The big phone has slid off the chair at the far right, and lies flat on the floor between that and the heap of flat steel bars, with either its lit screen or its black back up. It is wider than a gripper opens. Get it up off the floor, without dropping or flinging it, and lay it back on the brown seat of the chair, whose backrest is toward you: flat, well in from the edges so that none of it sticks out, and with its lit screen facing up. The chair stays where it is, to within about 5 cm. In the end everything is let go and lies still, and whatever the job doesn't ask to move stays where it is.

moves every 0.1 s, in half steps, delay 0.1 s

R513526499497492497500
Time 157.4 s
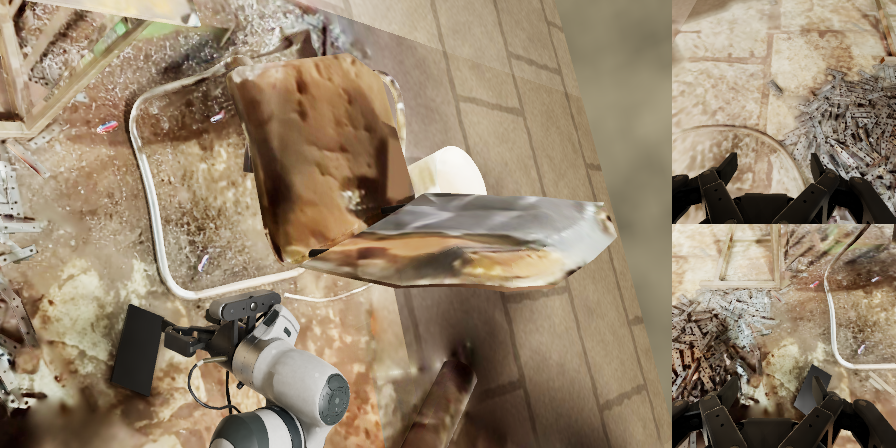C542 R647748321482587545594501535089e691702176 L425747236481587545593502536089e498701103

R528554500494482493500
R536568501494480493500
R533562504496480492500
R530562500495480492500
R532564501495480492500
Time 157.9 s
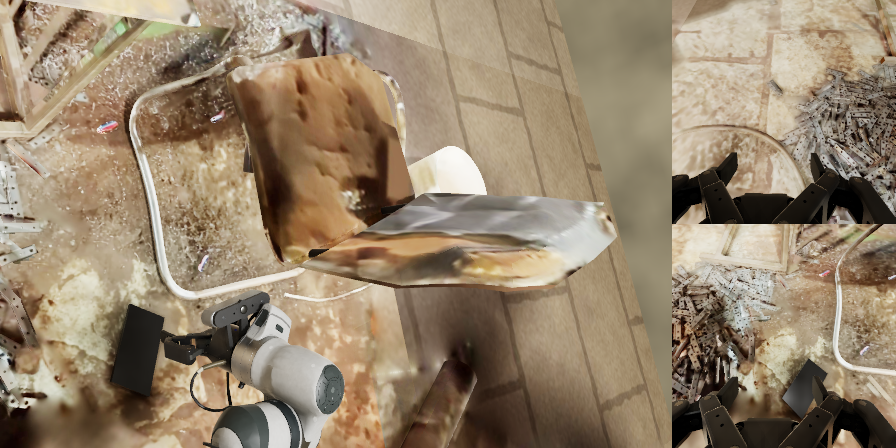C542 R653760321481590539588498548089e692701177 L425747236481587545593502536089e498701103

R533562504495480492500
R533562502495480492500
R534562500495480492500
R535564503495480492500
R534564500495480492500
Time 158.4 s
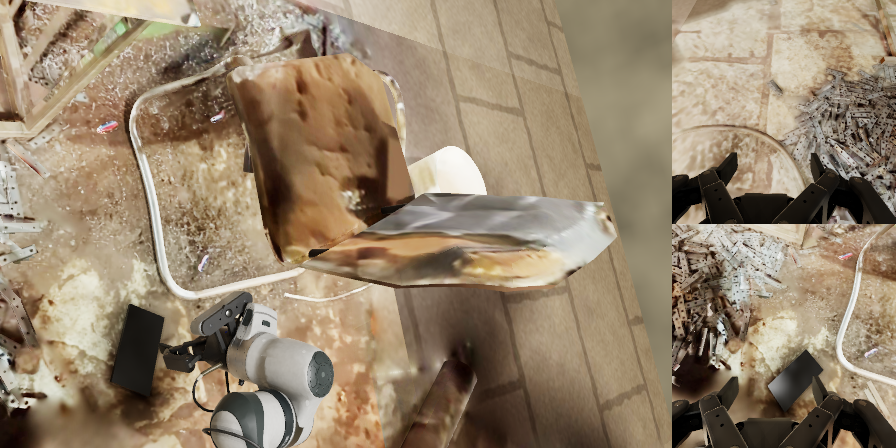C542 R662778320481594530576495565089e693695185 L425747236481587545593502536089e498701103

R533562502494482493500
R533562502494482493500
R533564502495480492500
R531564503495480492500e513472556
R531562503495480492500e514474561
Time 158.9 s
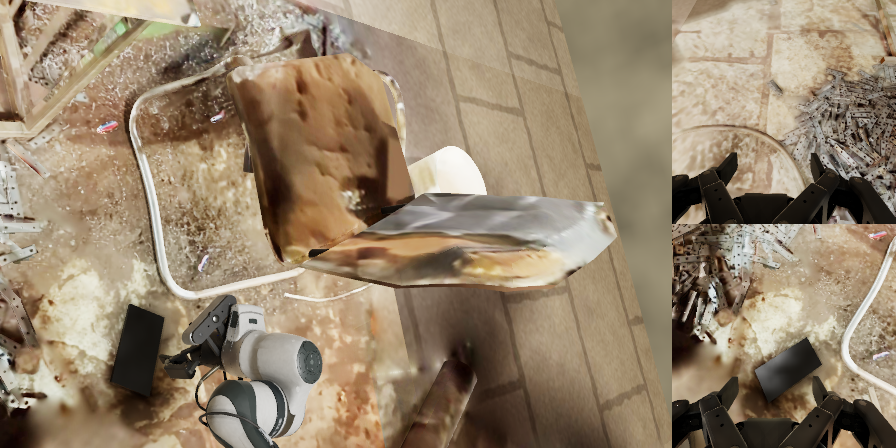C542 R671794320484596521562494578089e693687196 L425747236481587545593502536089e498701103

R532562501494480493500
R535562503495480492500
R533562504495480492500
R533564504495480492500
R533562502495480492500
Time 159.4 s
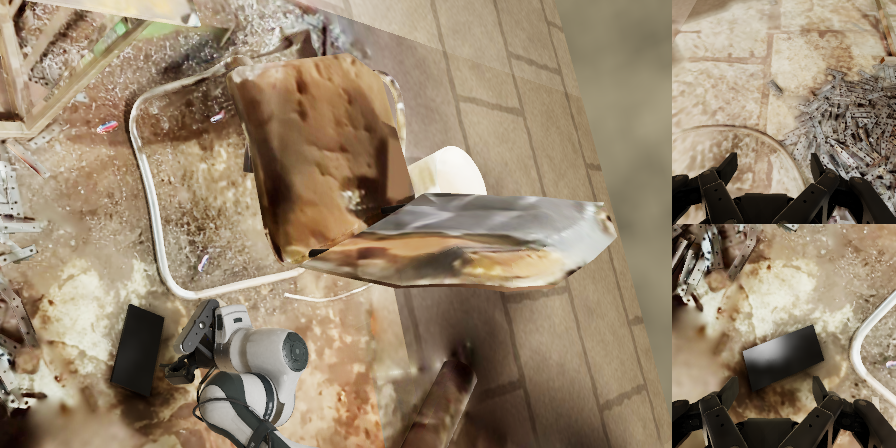C542 R679811319488598513546494588089e693680213 L425747236481587545593502536089e498701103

R533562502495480492500
R532564501495480492500
R533564504494480493500
R533562504494482493500
R530556505496484494500
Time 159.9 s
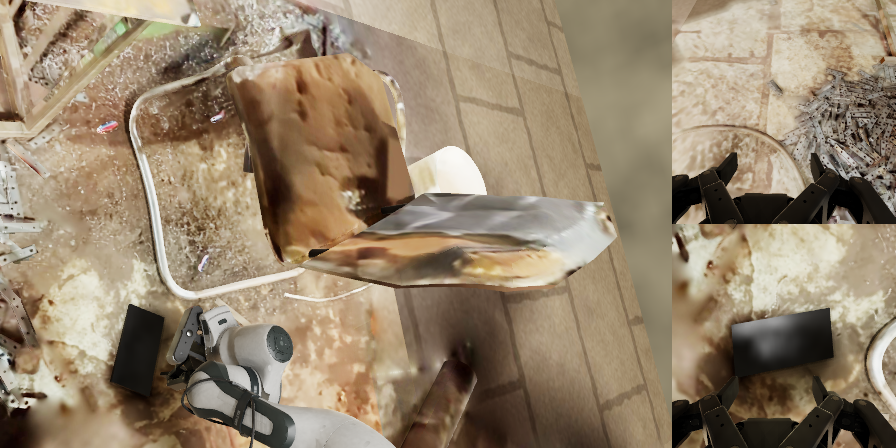C542 R687827319493600505529497596089e688676236 L425747236481587545593502536089e498701103

R526548504496486492500
R516528504500490496500
R518526503498490495500e525512531
R525530501498490495500
R520532499497490497500e560520522
